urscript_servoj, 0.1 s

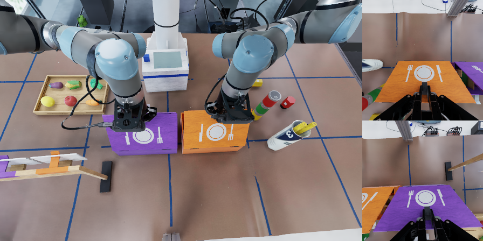R joints 47 -36 86 -106 119 54, 589 -110 237, 2 -1 -100, -2 -100 1, 17. L joints -50 -134 -94 -77 -122 -50, 575 188 228, 3 0 -100, -2 -100 0, 17. Camera 850 -8 793, -43 7 -90, 7 100 5
servoj([0.8267, -0.6322, 1.5097, -1.8466, 2.0746, 0.9449]) # right
rq_move(205) # right
servoj([-0.8758, -2.3425, -1.6424, -1.3357, -2.1307, -0.8804]) # left
rq_move(205) # left

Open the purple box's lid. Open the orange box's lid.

servoj([0.8666, -0.5779, 1.4176, -1.8662, 2.1392, 0.8863]) # right
rq_move(255) # right
servoj([-0.9183, -2.4051, -1.5567, -1.2921, -2.1989, -0.8133]) # left
rq_move(255) # left
